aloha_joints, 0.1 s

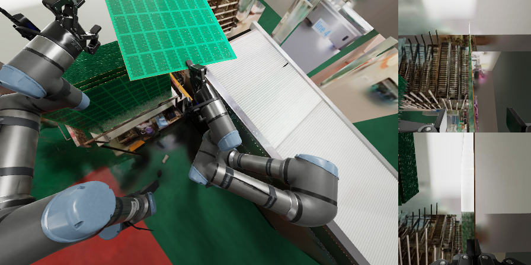R joints -43 -62 -128 14 50 -93, 487 -226 351, 99 13 5, -5 0 100, 4. L joints -86 -109 -83 13 49 -91, 742 46 349, 80 -61 0, 0 1 100, 70. Camera 182 -100 674, 18 -23 -96, -32 -93 16
[-1.502, -1.902, -1.457, 0.219, 0.851, -1.584, 0.80, -0.746, -1.089, -2.232, 0.244, 0.878, -1.625, 0.04]

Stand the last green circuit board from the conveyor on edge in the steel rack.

[-1.502, -1.902, -1.457, 0.219, 0.851, -1.584, 0.80, -0.662, -1.070, -2.245, 0.239, 0.838, -1.628, 0.00]
